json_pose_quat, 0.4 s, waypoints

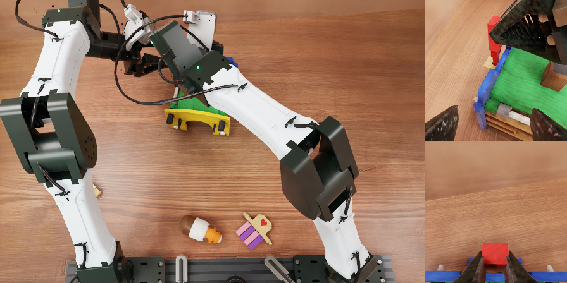R 503 44 170, 80 -14 -58, -17 -99 0, 16. L 490 144 167, 17 -85 -51, -98 -20 0, 60. Camera 50 10 786, 33 3 -94, -1 -100 -4
{"right": {"position": [0.503, 0.044, 0.170], "rotation": [0.041, 0.887, -0.074, 0.454], "gripper": 0.016}, "left": {"position": [0.490, 0.144, 0.167], "rotation": [0.314, 0.670, -0.551, 0.385], "gripper": 0.060}}

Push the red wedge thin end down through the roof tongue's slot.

{"right": {"position": [0.502, 0.044, 0.164], "rotation": [0.044, 0.888, -0.072, 0.451], "gripper": 0.000}, "left": {"rotation": [0.315, 0.670, -0.551, 0.386]}}
